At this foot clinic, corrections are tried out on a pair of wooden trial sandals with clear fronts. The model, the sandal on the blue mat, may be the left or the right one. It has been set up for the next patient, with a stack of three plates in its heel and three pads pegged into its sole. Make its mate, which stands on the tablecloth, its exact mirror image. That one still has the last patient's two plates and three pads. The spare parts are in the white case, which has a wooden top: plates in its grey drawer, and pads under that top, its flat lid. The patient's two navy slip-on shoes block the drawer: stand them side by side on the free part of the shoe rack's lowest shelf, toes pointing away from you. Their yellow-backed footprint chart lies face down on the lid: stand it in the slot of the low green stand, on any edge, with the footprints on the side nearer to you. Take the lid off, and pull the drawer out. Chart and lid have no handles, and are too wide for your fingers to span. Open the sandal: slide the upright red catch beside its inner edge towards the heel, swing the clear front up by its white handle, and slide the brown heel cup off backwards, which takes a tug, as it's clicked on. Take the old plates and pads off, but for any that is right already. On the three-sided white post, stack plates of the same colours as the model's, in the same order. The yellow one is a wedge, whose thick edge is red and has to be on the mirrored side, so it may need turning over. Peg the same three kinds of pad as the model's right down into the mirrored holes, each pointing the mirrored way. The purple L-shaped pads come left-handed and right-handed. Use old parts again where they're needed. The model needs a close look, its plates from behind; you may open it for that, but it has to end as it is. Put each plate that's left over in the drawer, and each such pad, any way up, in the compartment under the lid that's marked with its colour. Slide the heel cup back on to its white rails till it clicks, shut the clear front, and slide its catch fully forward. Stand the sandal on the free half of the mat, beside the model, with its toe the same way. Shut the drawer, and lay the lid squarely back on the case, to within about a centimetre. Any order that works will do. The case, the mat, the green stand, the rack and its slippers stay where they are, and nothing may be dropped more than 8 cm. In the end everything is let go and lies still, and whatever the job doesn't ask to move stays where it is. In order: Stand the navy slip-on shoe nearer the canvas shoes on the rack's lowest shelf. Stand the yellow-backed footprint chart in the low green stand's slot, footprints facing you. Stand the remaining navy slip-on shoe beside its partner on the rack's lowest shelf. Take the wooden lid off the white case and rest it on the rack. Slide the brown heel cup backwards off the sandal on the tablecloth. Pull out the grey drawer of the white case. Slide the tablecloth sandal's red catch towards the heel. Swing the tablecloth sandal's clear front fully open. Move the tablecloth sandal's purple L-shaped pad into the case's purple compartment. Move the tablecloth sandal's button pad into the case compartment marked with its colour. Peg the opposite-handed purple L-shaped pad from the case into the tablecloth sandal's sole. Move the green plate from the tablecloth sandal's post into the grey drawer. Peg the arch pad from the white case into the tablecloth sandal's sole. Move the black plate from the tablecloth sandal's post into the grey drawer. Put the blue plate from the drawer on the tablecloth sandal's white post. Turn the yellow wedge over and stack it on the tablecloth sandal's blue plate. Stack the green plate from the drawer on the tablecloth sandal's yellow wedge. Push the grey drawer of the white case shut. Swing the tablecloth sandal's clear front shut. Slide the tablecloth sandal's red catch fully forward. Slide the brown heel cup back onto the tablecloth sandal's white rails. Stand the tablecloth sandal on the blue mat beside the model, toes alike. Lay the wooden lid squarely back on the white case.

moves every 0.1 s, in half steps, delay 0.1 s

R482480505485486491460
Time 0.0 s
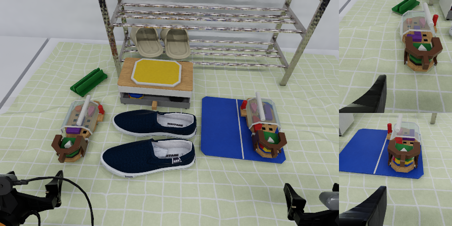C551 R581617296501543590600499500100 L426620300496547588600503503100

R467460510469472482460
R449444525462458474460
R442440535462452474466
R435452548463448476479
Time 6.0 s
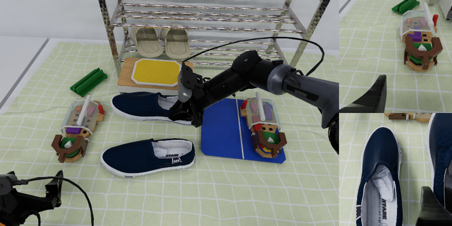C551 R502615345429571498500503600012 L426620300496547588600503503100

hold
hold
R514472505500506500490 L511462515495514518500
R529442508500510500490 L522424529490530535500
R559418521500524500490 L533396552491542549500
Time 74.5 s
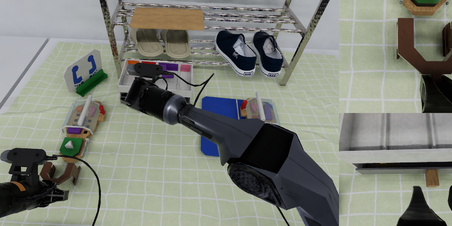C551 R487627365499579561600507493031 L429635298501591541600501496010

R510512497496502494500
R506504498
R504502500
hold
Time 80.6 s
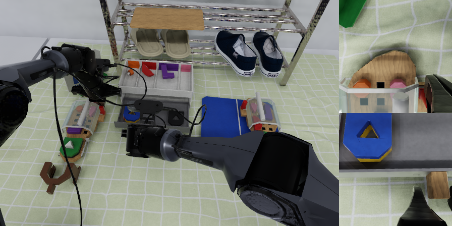C551 R489640345502581558600503492031 L447635370501598521600500495000

L501504484
R501478488 L499504476
R500456474 L498502472
R498418474504500508500 L500502470
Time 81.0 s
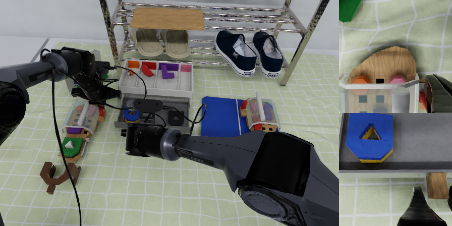C551 R489638345502581558600503493031 L447636368501598521600500495000

R495394476509500514500 L500502470
R509376489511500519500 L499500478
R524370499511500519500 L499502484
R559380509509498514500 L500488494
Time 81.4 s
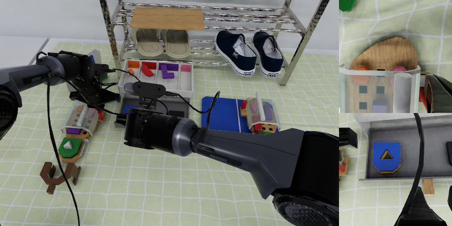C551 R488618343494577563599514493031 L447636365501597523600500495000

R589392519504498508500 L500476500
R618412523 L500456498
R628422523500498500500 L500440500
R631432514502496500500 L500452500
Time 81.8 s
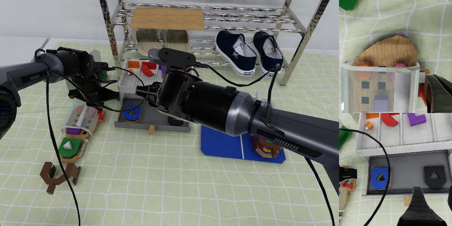C551 R503598346490575566598520493031 L447633365501598521600500495000

R631438508502494498500 L500472500
R630444498504492498500 L500488498
R632448490506492498500 L502492498
R633450478510492495500 L502492500
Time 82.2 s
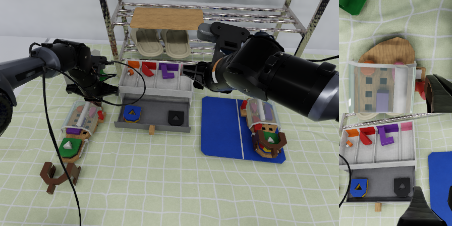C551 R526585347489574566598519495031 L447629365500598521600501495000

R633452470512492495500 L500492500
R628454459516492493500 L500492500
R625456451518492491500 L500494500
R623464437521492487500
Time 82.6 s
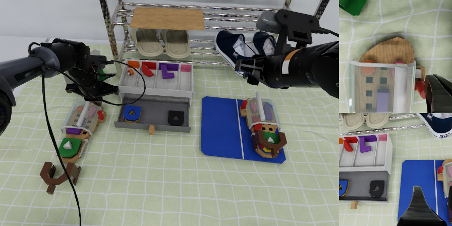C551 R550576341489570571599517498031 L447628365501598522600500495000

R620472429523492485500
R608506422519494481500
R596534420515496477500
R561588446493496482500
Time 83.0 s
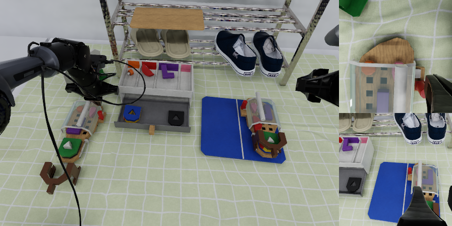C551 R571572327493563577600508502031 L447628365501598522600501495000

R532626472475498487500
R511628487468498494500
R506616492468500498500
R504574500480502499500
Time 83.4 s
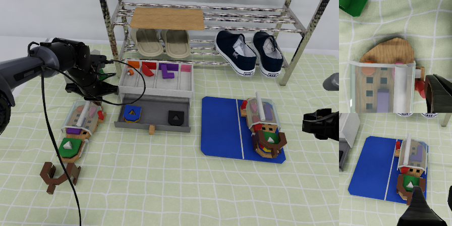C551 R577589320497572569600501504031 L447628365501598522600501495000

R502540504490502501500
R502516508
R502510508
R502510508
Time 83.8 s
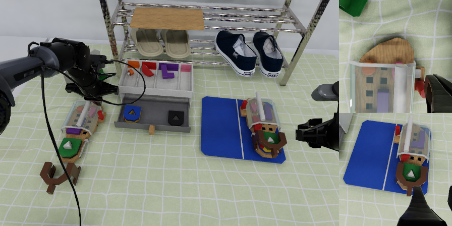C551 R577595319497576564600500504031 L447628365501598522600501495000

R502510508
R500510506
R500508504
R500504502
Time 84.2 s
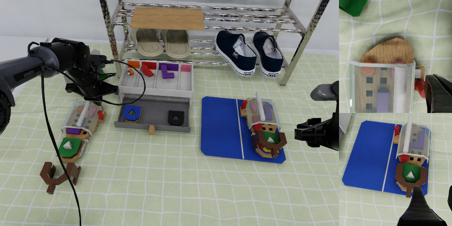C551 R577595320497576564600500504031 L447628365501598522600500495000

hold
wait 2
L502462506510502499500
L503424512520502497500
L503380512532500494500
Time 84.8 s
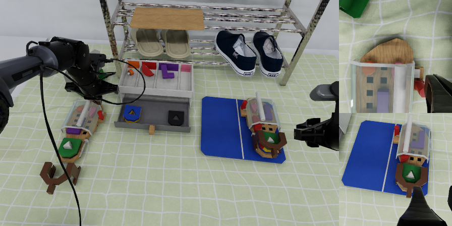C551 R577596320497577564600500504031 L447625365501597524600500495000

L503354514538500494500
L498340502542500494500
L491338490544500493500
L478352463544502495530
